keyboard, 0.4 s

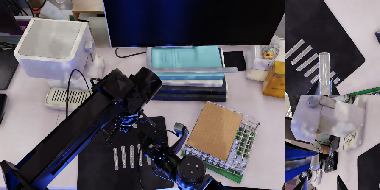R -27 703 323, -65 5 76, 27 95 17, 31. L -71 683 362, -12 95 30, 54 -19 82, 10. Camera 866, -3 84 55, 100 4 0

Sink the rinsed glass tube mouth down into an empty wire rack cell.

R> a7 f2 w4 k2 e5 j7 L> d1 w1 x5
